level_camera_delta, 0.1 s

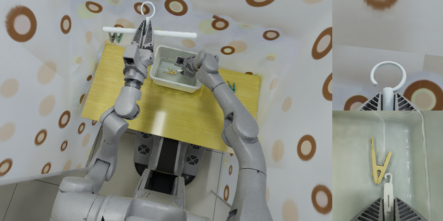R 95 1032 487, -21 93 30, 26 -24 94, 13. L -74 620 484, 18 -1 98, 98 -12 -18, 14. Camera 1087, 0 97 23, 100 0 0

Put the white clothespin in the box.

R503500502501499498497 L500500500500500500486
